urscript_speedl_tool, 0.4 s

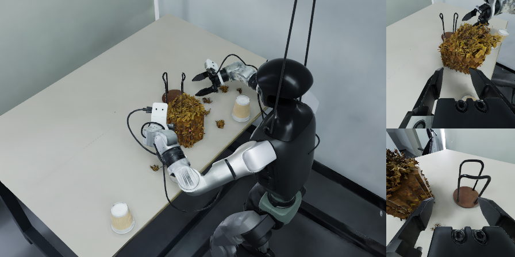R 17 1045 1190, -92 37 -13, -13 3 99, 82. L -90 987 935, 12 57 81, 99 -2 -13, 50. Camera 1145, 0 73 68, 100 0 0

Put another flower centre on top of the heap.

speedl(in_tool([0.000, 0.000, 0.000, 0.00, 0.00, 0.00]), a=5) # right
rq_move(0) # right
speedl(in_tool([-0.103, -0.047, -0.021, 0.00, -0.11, 0.00]), a=5) # left
rq_move(98) # left
